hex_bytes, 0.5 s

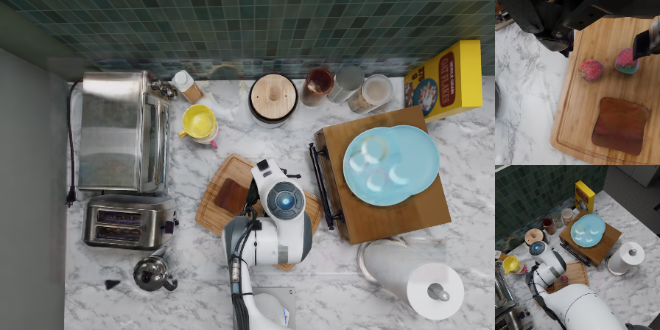R 57 895 -46, 0 100 0, -29 0 -96, 72. Camera 1070, -2 100 4, 100 2 0

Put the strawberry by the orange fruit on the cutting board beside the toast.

done
